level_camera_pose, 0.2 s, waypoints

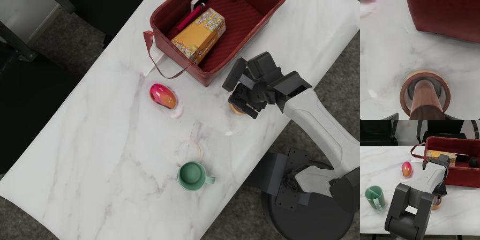R 225 864 145, -26 96 11, 50 4 86, 65. Camera 944, 0 99 10, 100 0 0
R556716286474596511550504586065

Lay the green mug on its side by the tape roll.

R558700284471594519547497588064
